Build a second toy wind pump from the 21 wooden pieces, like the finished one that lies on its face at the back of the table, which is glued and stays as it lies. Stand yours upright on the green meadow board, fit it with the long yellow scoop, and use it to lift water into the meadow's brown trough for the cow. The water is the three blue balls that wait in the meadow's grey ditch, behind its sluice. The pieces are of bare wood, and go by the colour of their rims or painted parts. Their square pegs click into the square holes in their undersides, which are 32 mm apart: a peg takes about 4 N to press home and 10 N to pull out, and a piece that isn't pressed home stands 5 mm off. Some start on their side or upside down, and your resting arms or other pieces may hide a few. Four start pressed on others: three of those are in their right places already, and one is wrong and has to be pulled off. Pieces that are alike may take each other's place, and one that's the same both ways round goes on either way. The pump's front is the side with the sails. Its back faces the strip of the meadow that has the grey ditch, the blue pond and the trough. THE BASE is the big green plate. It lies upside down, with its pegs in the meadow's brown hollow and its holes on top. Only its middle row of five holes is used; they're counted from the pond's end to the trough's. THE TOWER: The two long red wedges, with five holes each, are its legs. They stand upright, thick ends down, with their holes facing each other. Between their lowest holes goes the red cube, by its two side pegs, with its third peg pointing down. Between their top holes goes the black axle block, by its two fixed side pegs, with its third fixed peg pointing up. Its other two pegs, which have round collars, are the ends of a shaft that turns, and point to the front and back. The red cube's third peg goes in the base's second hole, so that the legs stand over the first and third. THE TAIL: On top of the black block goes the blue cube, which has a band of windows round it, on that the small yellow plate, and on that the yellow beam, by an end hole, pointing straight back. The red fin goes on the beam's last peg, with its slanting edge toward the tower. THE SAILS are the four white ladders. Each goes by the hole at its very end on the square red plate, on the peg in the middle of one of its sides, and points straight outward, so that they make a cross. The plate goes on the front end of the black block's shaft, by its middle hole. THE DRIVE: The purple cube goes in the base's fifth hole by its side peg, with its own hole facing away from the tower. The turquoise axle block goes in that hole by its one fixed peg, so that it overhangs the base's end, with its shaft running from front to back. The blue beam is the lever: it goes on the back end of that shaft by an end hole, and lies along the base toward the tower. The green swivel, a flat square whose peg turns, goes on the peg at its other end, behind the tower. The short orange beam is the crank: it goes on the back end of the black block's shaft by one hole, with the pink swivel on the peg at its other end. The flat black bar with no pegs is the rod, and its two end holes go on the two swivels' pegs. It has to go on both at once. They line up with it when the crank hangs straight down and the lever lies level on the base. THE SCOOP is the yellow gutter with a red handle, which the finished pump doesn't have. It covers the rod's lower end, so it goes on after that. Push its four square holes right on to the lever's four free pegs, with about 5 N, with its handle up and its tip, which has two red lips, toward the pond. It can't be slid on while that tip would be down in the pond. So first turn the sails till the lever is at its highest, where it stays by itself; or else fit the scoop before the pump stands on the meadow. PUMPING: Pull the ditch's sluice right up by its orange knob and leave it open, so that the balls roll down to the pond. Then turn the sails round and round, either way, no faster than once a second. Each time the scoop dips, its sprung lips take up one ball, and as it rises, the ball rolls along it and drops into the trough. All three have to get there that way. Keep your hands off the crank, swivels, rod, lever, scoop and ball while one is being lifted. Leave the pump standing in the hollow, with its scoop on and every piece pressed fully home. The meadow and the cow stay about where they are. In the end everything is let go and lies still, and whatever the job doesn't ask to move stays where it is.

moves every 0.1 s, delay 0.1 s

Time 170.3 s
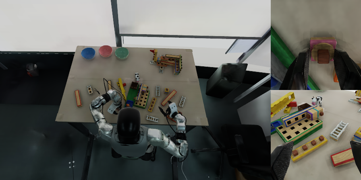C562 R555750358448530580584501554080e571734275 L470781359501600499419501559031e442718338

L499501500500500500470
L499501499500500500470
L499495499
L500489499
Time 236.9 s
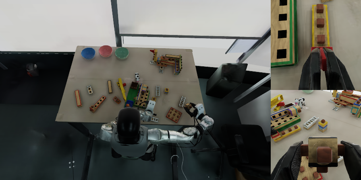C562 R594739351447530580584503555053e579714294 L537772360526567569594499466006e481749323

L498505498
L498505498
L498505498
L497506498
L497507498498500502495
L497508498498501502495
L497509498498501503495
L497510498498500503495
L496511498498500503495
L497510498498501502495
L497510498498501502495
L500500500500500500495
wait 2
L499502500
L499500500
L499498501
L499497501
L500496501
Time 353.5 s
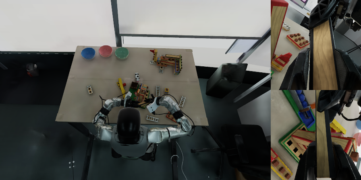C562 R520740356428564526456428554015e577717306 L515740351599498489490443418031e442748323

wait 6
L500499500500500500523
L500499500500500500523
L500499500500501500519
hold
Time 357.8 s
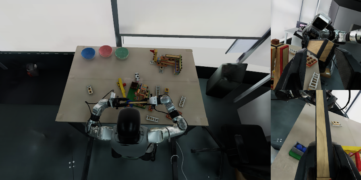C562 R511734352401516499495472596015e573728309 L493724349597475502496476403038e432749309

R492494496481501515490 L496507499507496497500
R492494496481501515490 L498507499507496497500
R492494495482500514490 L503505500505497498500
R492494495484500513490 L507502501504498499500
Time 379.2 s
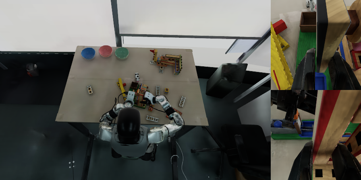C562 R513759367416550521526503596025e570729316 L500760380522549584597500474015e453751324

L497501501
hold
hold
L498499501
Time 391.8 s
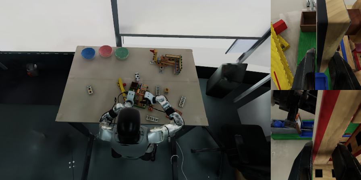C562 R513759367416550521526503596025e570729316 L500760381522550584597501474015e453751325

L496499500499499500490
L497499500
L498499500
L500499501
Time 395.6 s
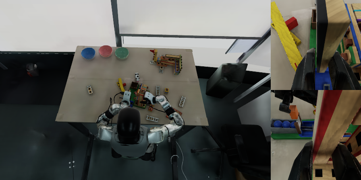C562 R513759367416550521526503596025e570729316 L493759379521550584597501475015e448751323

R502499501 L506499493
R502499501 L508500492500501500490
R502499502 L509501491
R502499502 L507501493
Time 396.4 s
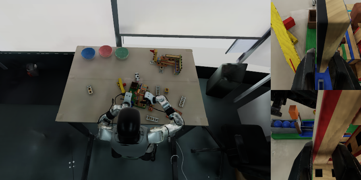C562 R513759367416550521526503596025e570729316 L495758377520549584597501476015e449752322

R501499501 L503502497
L502501498
hold
hold
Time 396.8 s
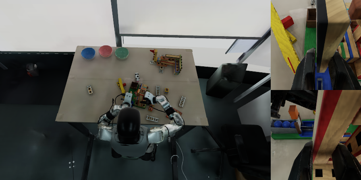C562 R513759367416550521527504596025e570729316 L496759376521550584597501475015e450752322

hold
L503501504
L505501507
L504502509
L502501508
L501501508
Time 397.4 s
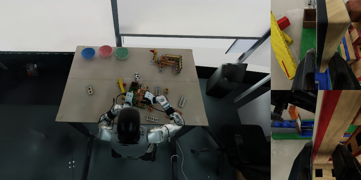C562 R513759367416550521527504596025e570729316 L498759378522550583597500474015e451752323

L502501508
L502501507500500501490
L501501506
L501501506
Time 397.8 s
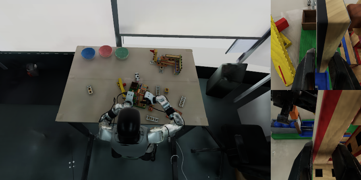C562 R513759367416550521527504596025e570729316 L499760379523551583596501473015e452751324

L500500505
L500499504
L499499503
L499499503
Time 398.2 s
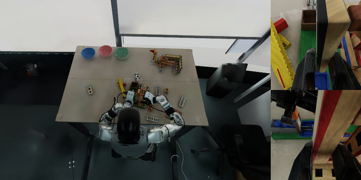C562 R513759367416550521527504596025e570729316 L499760380523551583596501473015e452751325

L499498502
L499499502
L499499502
hold
hold
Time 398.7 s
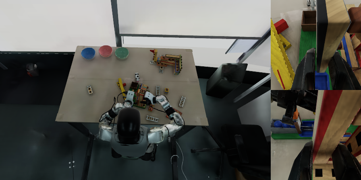C562 R513759367416550521527504596025e570729316 L499760380522551583596501474015e452751325

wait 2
L501499500
L502499501
L502499500
L502500500
L502500499
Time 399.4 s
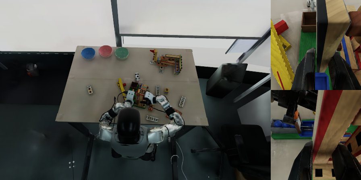C562 R513759367416550521527504596025e570729316 L500759381522551583597501474015e453751325

L502501499
L502501499
L502501499
hold
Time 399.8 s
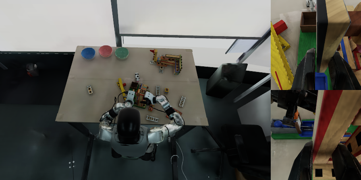C562 R513759367416550521527504596025e570729316 L500760381522551583596501474015e453751325

L502500500
hold
L502500499
L502500499
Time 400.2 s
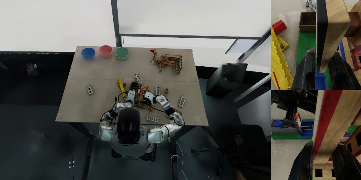C562 R513759367416550521527504596025e570729316 L501759381522551583597501474015e454751325

L502500499
L502500499
L502500499
L502500499
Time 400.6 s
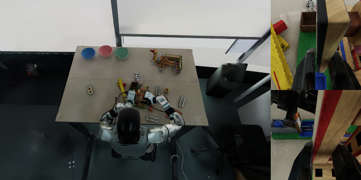C562 R513759367416550521527504596025e570729316 L501759381521551584597502475015e454751325

L502500499
L502500499
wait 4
L498500500
L495500501
L496500501
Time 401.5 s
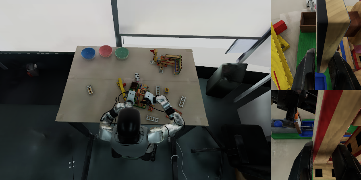C562 R513759367416550521526504596025e570729316 L501759381522551584597502474015e454751325

L495499501
L494500501
L494500501
L494500501
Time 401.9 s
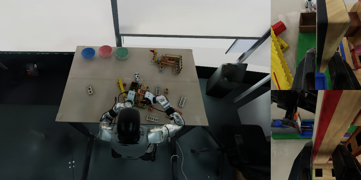C562 R513759367416550521526504596025e570729316 L501759380523550583596501472015e453751325

L494500501
L494500501
L495500501
L496500501
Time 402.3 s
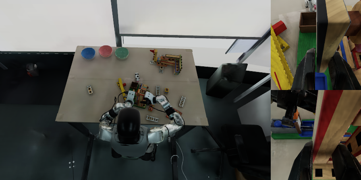C562 R513759367416550521526504596025e570729316 L500759381523550583596501473015e453751325

L497500501
hold
hold
hold
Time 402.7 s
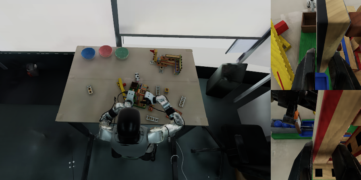C562 R513759367416550521526504596025e570729316 L500759381522550584597501474015e453751325

hold
L501500499
L503500499
L503501499
L504501499
L504501499
L503501499
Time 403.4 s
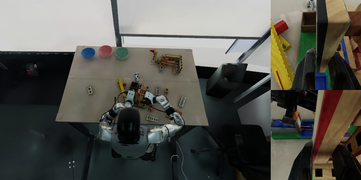C562 R513759367416550521526504596025e570729316 L500759380522550584597501474015e453751325

L503501499
L503501499
L503501500
L503501500
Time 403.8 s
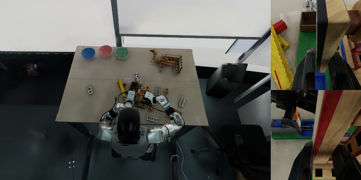C562 R513759367416551521526504596025e570729316 L501759380522551583597501474015e453751325

L503501500
L503500500
L502500500
L502500500
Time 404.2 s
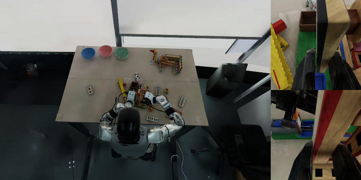C562 R513759367416550521526504596025e570729316 L501759380522551583597501474015e454751325

L503500500
L502500500
hold
hold
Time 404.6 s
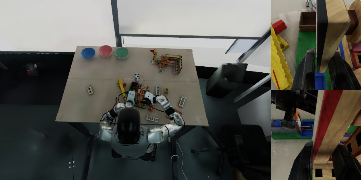C562 R513759367416551521526504596025e570729316 L501759380522550584597501474015e454751325

hold
L501501500500502500490
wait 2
L500501500
L502501500499501500490
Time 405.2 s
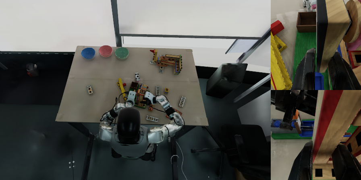C562 R513759367416551521526504596025e570729316 L502759380523550583596501472015e454751325

L503501499
L504501499
L503501499
L505501498499501499490
L508501496499503498490
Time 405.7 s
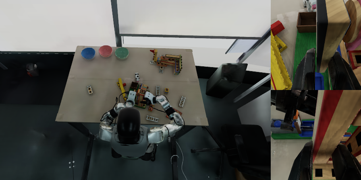C562 R513759367416551521526504596025e570729316 L502759380523551583596502473015e454751326

L509501496499503498490
L508501497499503498490
L508501497499503498490
L508500497499503498490
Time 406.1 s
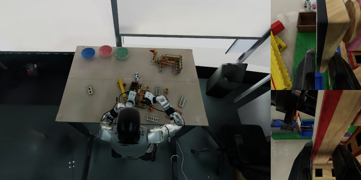C562 R513759367416551521527504596025e570729316 L502759380522551583596502473015e455751326

L508500497499503498490
L507500497499503498490
L500500500500500500490
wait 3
L502500499
R499499500 L502499499499501499490
R498499500 L505499498499502498490
R497498499500499501490 L507499497499502498490
R496497499 L509499497499503498490
R495496499 L512499496499504497490
R494496499501498502490 L513499495499504497490
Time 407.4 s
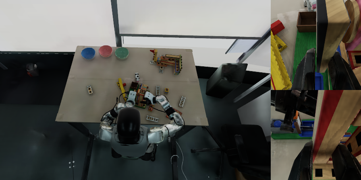C562 R513759367417551521527504596025e570729316 L503759380522551583596502474015e455751326

R493495499501498503490 L515499494498505497490
R492494499501497503490 L517499493498506496490
R491494498501497503490 L518499492498507496490
R489493498502497504490 L520499491498508495490
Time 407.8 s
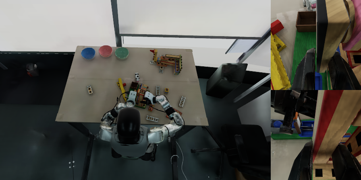C562 R513759368417551521527504596025e570729316 L503759380522551583596501474015e456751326

R487492497502496504490 L522499491498508494490
R486491497502496505490 L522499490498509494490
R485490497502496505490 L525499488497510494490
R483489496503495506490 L527499487497511494490
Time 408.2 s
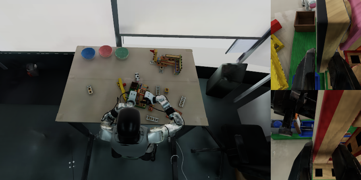C562 R513759368417551521527504596025e570729316 L504759380523551583596500474015e456751326

R483488496503495506490 L529499486497512494490
R500500500500500500490 L500500500500500500490
hold
R497499499 L502500499
R497499500 L503500499
R497499499 L503500498500501500523
R497499499 L503500498500501500523
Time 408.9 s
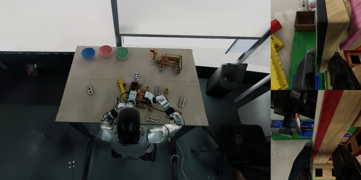C562 R513759368417551521527504596025e570729316 L504760380523552583596500473020e456751326

R497500498 L500489493500501500517
R498500498 L492477489501498500500
R498500498 L481472485506494500500
R498500498 L470476485510489501500
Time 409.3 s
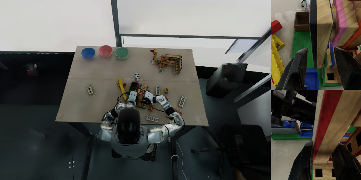C562 R513759368417551521527504596025e570729316 L503754376522550583597500474036e456751325

R498500498 L473484489510490501500
R498500498 L469486492512488501500
L463487494514485501500
L471491495511488501500e496512480
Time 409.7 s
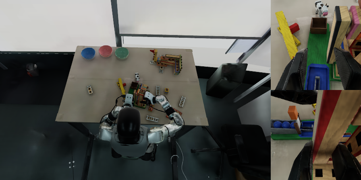C562 R513759367416551522527504596025e570729316 L492751372510540591599503488036e453754320

L471490495512488501500e497512477
L464490495514486502500
L469491497512488503500
L471490497512488502500
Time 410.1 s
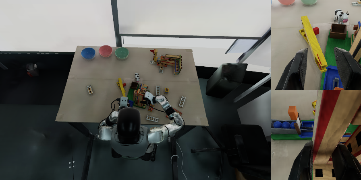C562 R513759367416550522527504596025e570729316 L481749371496528596600506503036e449758312

L467493495513485502500e492505475
L457495494513481503505e492506470
L456493496514479503505
L457493500511478504500
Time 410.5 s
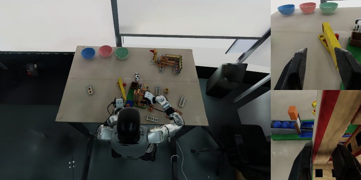C562 R513759367416550522527504596025e570729316 L470748370478515596598506521041e446759305

L458499502507476504500
L462505505501476503500e518506499
L466509507496476502500e526508504
L471512509491477502500
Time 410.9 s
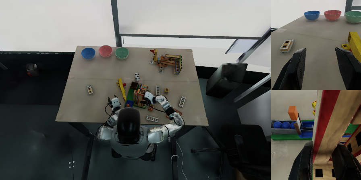C562 R513759367416550522527504596025e570729316 L458749372453512588588506547041e449760305

L475513511488478503500
L479516511486479501500
L482519511485480499500e533495521
L483521512484482496500e535492521
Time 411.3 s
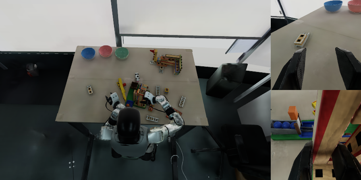C562 R513759367416550522527504596025e570729316 L452753378434523571575513565041e460759312

L482520512485482494500
L481519512487483491500
L485520511489484487500
L488519510493487483500
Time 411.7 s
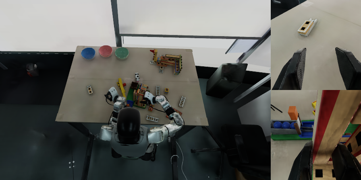C562 R513759367416550522527504596025e570729316 L446758383425540552562517577041e469755320

L491518510496490480500
L495515509497494479500e511485516
L499511510498496478500e512483516
L505507508495500480500
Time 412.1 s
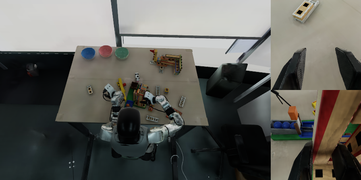C562 R513759367416550522527504596025e570729316 L446764387436563543558504581041e473749326

L509505507494503482500
L521501506492510483500
L526497505491514485500
L531493504490517488500e512476514
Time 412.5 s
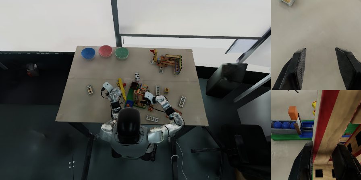C562 R513759367416550522527504596025e570729316 L451765389454579540563498577041e476742332

L534491503490519491500e514473513
L533490500489520494500
L529492499489520496500
L532490500489521496500
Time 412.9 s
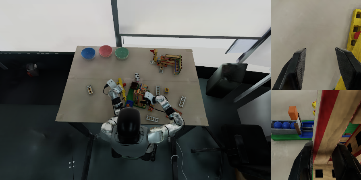C562 R513759367416550522527504596025e570729316 L463762389473589537579498561041e480734336

L534489500490521496500
L533491501491520495500
L528493501492517496500
L522494501494514498500e501479505
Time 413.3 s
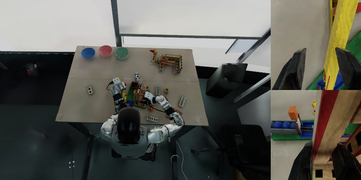C562 R513759367416550522527504596025e570729316 L475760389488595530591498542041e481727338

L515500501497510499500e501486503
L505506501498506502500
L502508502499505502500
L501505504500504502500
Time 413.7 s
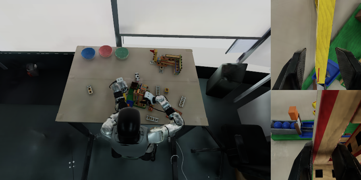C562 R512759367416550521527504596025e570729316 L480763388495596526595497532041e480723339

L500502504500503503500
L501502504500503503500
L501502504501503502500
L499502504501502502500
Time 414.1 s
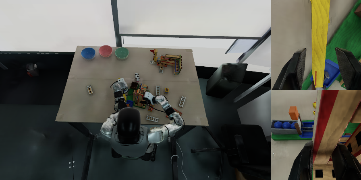C562 R512759367416550521527504596025e570729316 L482765388496597524596496529041e479724340

L498499504501502503500
L497496504502501503500
L497496503502500503500
L496495504502500503500
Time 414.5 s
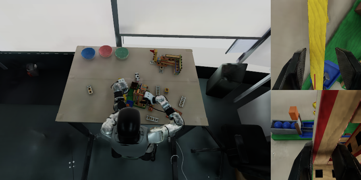C562 R512759367416550521527504596025e570729316 L482766388496597524596496528041e478724340

L496495503502500503500
L496495503502500503500
L497495503
L499496502
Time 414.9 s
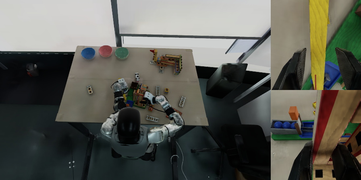C562 R512759367416550521527504596025e570729316 L481766389495597525596498528041e478724340

L500497502
hold
hold
hold
